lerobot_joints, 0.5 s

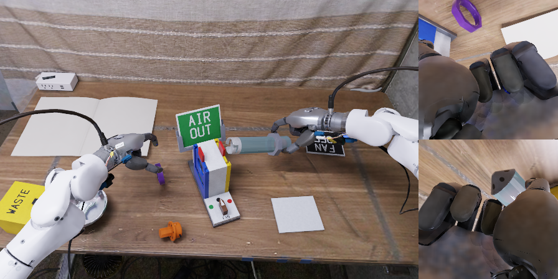R joints -12 -52 -43 -61 -22 43 23, 629 -238 125, -9 44 -89, -97 -25 -2, 46, tips -17 -140 238, -16 -193 238, 4 -138 136, 28 -137 128, 36 -151 114. L joints 53 41 22 -121 39 27 -28, 560 139 138, 12 -38 -92, 97 23 3, 79, tips -66 125 223, -65 215 223, -24 140 124, -1 144 121, 16 150 113. Camera 27 -1 824, 66 -2 -75, -1 -100 1
{"right_j1.pos": -12.4, "right_j2.pos": -51.6, "right_j3.pos": -43.2, "right_j4.pos": -60.6, "right_j5.pos": -21.7, "right_j6.pos": 43.0, "right_j7.pos": 23.4, "right_grip.pos": 48, "right_thumb_x.pos": -16.8, "right_thumb_y.pos": -139.6, "right_thumb_z.pos": 237.6, "right_index_x.pos": -15.7, "right_index_y.pos": -193.3, "right_index_z.pos": 238.0, "right_middle_x.pos": 3.6, "right_middle_y.pos": -138.4, "right_middle_z.pos": 136.0, "right_ring_x.pos": 28.4, "right_ring_y.pos": -136.7, "right_ring_z.pos": 127.7, "right_little_x.pos": 36.3, "right_little_y.pos": -150.9, "right_little_z.pos": 114.0, "left_j1.pos": 53.3, "left_j2.pos": 41.2, "left_j3.pos": 21.6, "left_j4.pos": -120.6, "left_j5.pos": 38.5, "left_j6.pos": 26.5, "left_j7.pos": -27.6, "left_grip.pos": 83, "left_thumb_x.pos": -65.9, "left_thumb_y.pos": 125.0, "left_thumb_z.pos": 222.9, "left_index_x.pos": -64.8, "left_index_y.pos": 215.1, "left_index_z.pos": 222.6, "left_middle_x.pos": -24.2, "left_middle_y.pos": 140.3, "left_middle_z.pos": 124.5, "left_ring_x.pos": -0.6, "left_ring_y.pos": 143.8, "left_ring_z.pos": 121.0, "left_little_x.pos": 16.1, "left_little_y.pos": 150.3, "left_little_z.pos": 113.3}

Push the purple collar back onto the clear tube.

{"right_j1.pos": -8.8, "right_j2.pos": -47.8, "right_j3.pos": -47.1, "right_j4.pos": -53.5, "right_j5.pos": -28.9, "right_j6.pos": 45.7, "right_j7.pos": 19.3, "right_grip.pos": 0, "right_thumb_x.pos": -16.9, "right_thumb_y.pos": -139.5, "right_thumb_z.pos": 237.7, "right_index_x.pos": -15.7, "right_index_y.pos": -193.4, "right_index_z.pos": 238.0, "right_middle_x.pos": 3.6, "right_middle_y.pos": -138.4, "right_middle_z.pos": 136.0, "right_ring_x.pos": 28.4, "right_ring_y.pos": -136.7, "right_ring_z.pos": 127.7, "right_little_x.pos": 36.3, "right_little_y.pos": -150.9, "right_little_z.pos": 114.0, "left_j1.pos": 53.0, "left_j2.pos": 39.5, "left_j3.pos": 23.2, "left_j4.pos": -115.8, "left_j5.pos": 39.9, "left_j6.pos": 27.7, "left_j7.pos": -25.2, "left_grip.pos": 86, "left_thumb_x.pos": -65.9, "left_thumb_y.pos": 125.1, "left_thumb_z.pos": 222.9, "left_index_x.pos": -64.7, "left_index_y.pos": 214.9, "left_index_z.pos": 222.6, "left_middle_x.pos": -24.2, "left_middle_y.pos": 140.3, "left_middle_z.pos": 124.5, "left_ring_x.pos": -0.6, "left_ring_y.pos": 143.8, "left_ring_z.pos": 121.0, "left_little_x.pos": 16.0, "left_little_y.pos": 150.4, "left_little_z.pos": 113.2}
